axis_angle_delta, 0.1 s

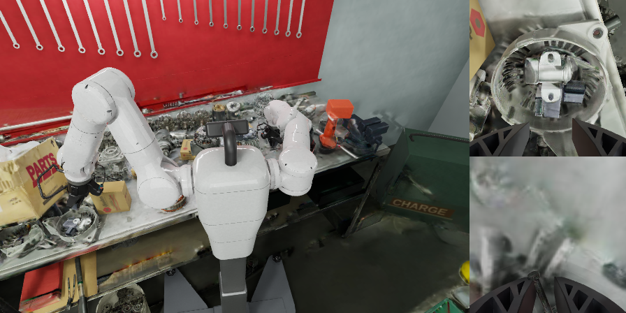R 607 -318 13, 14 -6 -99, 91 39 11, 12. L 146 559 171, 9 36 -93, -99 17 -3, 39. Camera -577 62 958, 76 -10 -65, -13 -99 0

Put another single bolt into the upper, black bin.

right position: 0.0 0.2 -0.2; rotation: 0.99 -0.11 0.06 0.4; gripper: 0.0
left position: 0.0 0.0 0.0; gripper: 4.0
